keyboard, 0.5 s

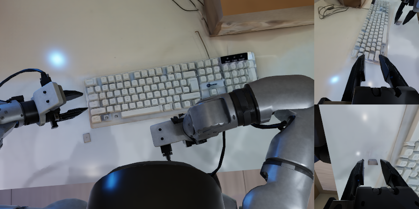R 67 673 59, -10 99 -2, -24 0 97, 38. L -179 624 124, 75 58 31, 39 -1 -92, 32. Camera 689, 0 98 19, 100 0 0

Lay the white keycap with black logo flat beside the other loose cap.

R> a2 i1 l4
